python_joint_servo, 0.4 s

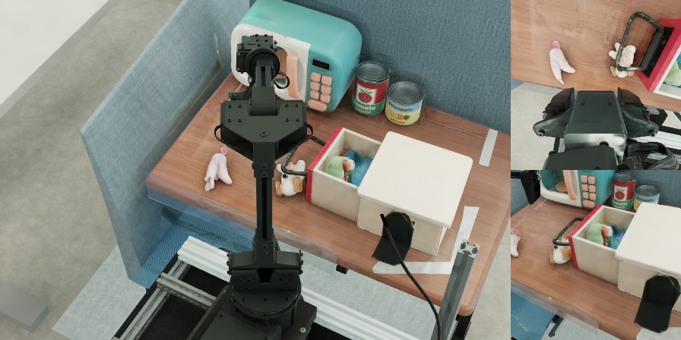R joints 30 -1 21 4 69 13, 235 146 141, -5 -1 -100, 28 -96 0, 56. Camera -566 -321 1089, 57 34 -75, 50 -86 -1
arm.servo_j([0.532, -0.010, 0.372, 0.063, 1.202, 0.235])
arm.gripper.move(0.056)

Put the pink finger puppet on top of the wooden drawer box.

arm.servo_j([0.712, 0.107, 0.362, 0.053, 1.054, 0.286])
